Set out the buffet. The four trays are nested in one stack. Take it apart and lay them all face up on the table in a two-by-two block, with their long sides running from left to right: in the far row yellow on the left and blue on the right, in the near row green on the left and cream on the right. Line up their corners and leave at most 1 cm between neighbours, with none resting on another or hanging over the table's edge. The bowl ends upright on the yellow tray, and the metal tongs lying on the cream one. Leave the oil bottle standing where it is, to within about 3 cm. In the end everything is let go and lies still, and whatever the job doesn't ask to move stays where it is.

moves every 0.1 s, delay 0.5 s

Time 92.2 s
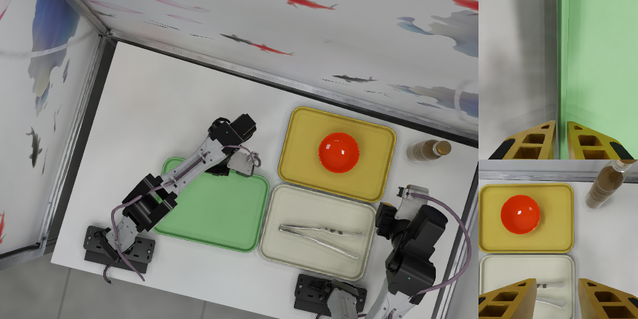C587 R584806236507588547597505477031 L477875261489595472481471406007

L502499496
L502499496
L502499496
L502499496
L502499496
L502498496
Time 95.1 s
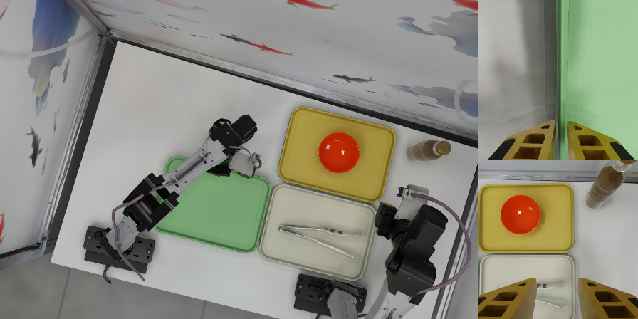C587 R584806236507588547597505477031 L479877261492596472477471407007

L499504499
L499504499
L499503499
L499502499
L499502500
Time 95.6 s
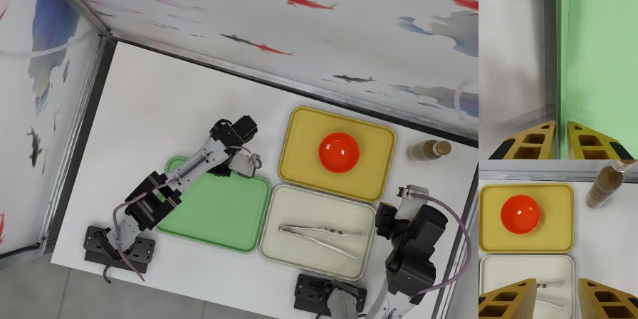C587 R584806236507588547597505477031 L479880261491595471477470407007

hold
L500501500500500501525
L500502500500500501525
L499502500500500501517
L499502501
L498502501
L498502502
L498502502
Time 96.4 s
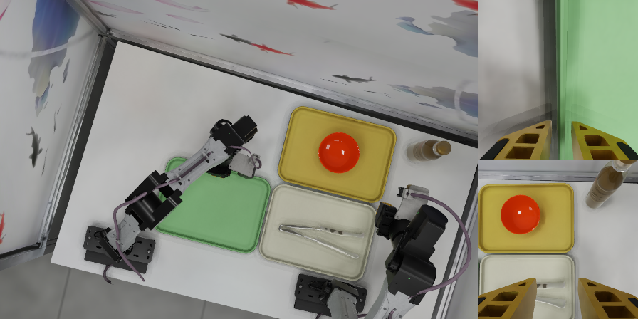C587 R584806236507588547597505477031 L479880260491595471477470407022

L498502502
L500496503502500500500
L501490504503500498500
L502483505504500497500
L503477505505500496500
L505463507507498493500
L508450508509497490500
L517452511508487490500
L524460514506477491500
L533472517503464493500
L536477518501456494500
